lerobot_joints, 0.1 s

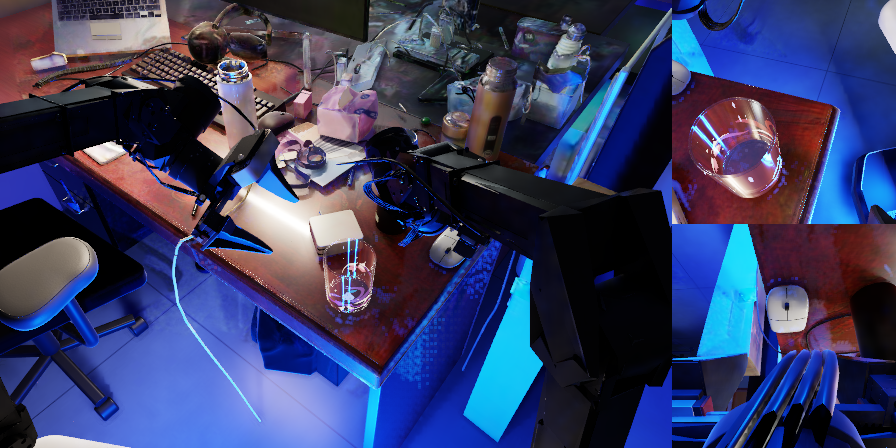R joints 29 104 79 -41 39 54, 417 -191 105, 57 -39 -72, 55 83 -1, 71. L joints -20 100 84 -53 53 72, 311 43 177, -9 -83 -55, -98 16 -8, 87. Camera -133 -106 631, 70 11 -71, 16 -99 0
{"right_j1.pos": 29.3, "right_j2.pos": 103.9, "right_j3.pos": 79.4, "right_j4.pos": -40.6, "right_j5.pos": 39.4, "right_j6.pos": 54.0, "right_grip.pos": 80, "left_j1.pos": -19.7, "left_j2.pos": 99.6, "left_j3.pos": 83.8, "left_j4.pos": -53.3, "left_j5.pos": 53.0, "left_j6.pos": 71.7, "left_grip.pos": 99}

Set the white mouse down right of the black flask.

{"right_j1.pos": 29.3, "right_j2.pos": 103.5, "right_j3.pos": 79.1, "right_j4.pos": -40.3, "right_j5.pos": 39.4, "right_j6.pos": 53.7, "right_grip.pos": 81, "left_j1.pos": -19.7, "left_j2.pos": 99.6, "left_j3.pos": 83.8, "left_j4.pos": -53.3, "left_j5.pos": 53.0, "left_j6.pos": 71.7, "left_grip.pos": 100}
